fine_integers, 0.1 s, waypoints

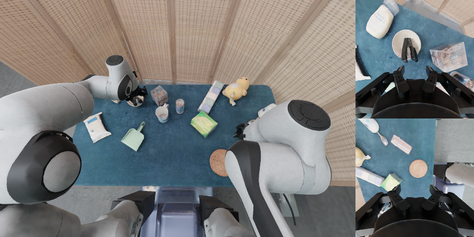R 334 -244 316, 0 0 -100, -100 -2 0, 85. L 634 262 138, 5 -1 -100, 40 -91 3, 63. Camera 213 -18 869, 39 4 -92, 7 -100 -1
33371,-24365,31639,-22406,21992,-47,8494,63359,26203,13816,30542,6437,748,6329

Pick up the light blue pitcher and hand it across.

33368,-24364,31635,-22406,21992,-46,8493,60824,23211,14114,30486,2876,2094,6003
